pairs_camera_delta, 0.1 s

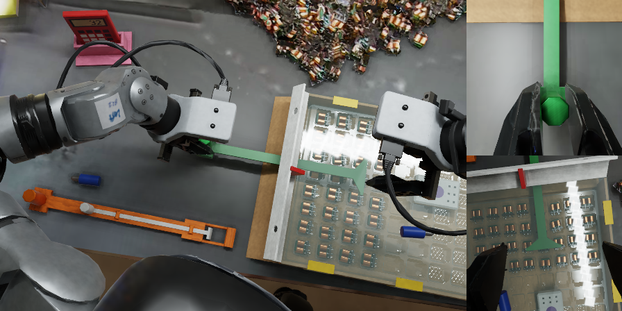R 182 -6 600, -48 8 88, 28 -93 24, 78. L -32 -17 692, 52 30 80, -20 95 -23, 18. Camera 724, 0 -23 -97

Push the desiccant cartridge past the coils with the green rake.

R: position x=+0 y=+0 z=+0 rotation rx=+0.0 ry=+0.0 rz=-0.1 grip=+1 | L: position x=-15 y=-3 z=+2 rotation rx=-0.4 ry=-0.2 rz=-0.3 grip=-18
